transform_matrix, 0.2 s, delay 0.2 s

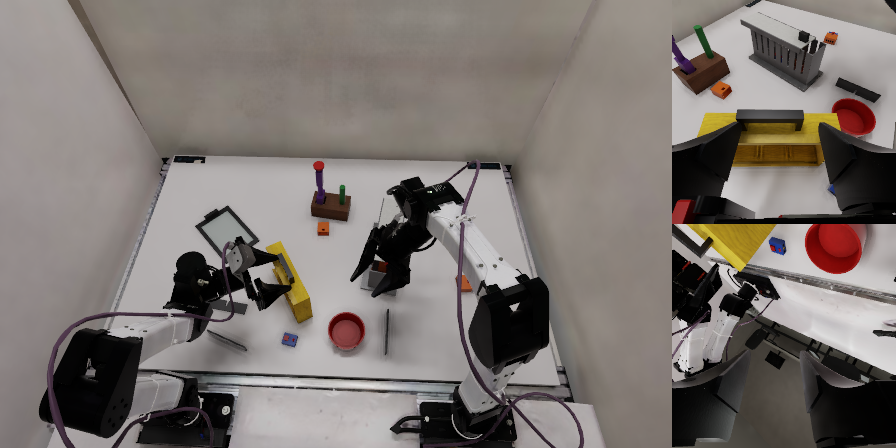R 230 -78 220, -23 61 -76, -37 -78 -51, 51. L 287 122 156, 49 -87 -9, -87 -49 2, 86. Camera -127 -36 968, 56 3 -83, 4 -100 -1
right matrix: 0.898 -0.374 -0.233 0.230 -0.166 -0.776 0.609 -0.078 -0.408 -0.508 -0.759 0.220; gripper: 0.051
left matrix: 0.066 -0.869 0.491 0.287 -0.071 -0.495 -0.866 0.122 0.995 0.022 -0.095 0.156; gripper: 0.086

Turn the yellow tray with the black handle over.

right gripper: 0.050
left matrix: 0.025 -0.867 0.498 0.294 -0.064 -0.498 -0.865 0.115 0.998 -0.010 -0.068 0.155
